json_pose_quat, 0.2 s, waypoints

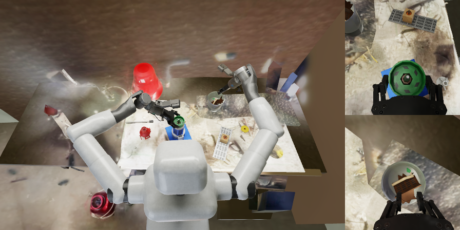R 622 -306 181, 32 19 -93, 51 -86 0, 29. L 407 -13 189, -7 -71 -70, -100 10 0, 72. Camera -124 25 1135, 52 -1 -86, -3 -100 -1
{"right": {"position": [0.622, -0.306, 0.181], "rotation": [0.051, -0.947, -0.259, -0.183], "gripper": 0.029}, "left": {"position": [0.407, -0.013, 0.189], "rotation": [0.285, 0.621, -0.683, 0.259], "gripper": 0.072}}

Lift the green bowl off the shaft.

{"left": {"position": [0.406, -0.018, 0.184], "rotation": [0.286, 0.620, -0.683, 0.259], "gripper": 0.068}}
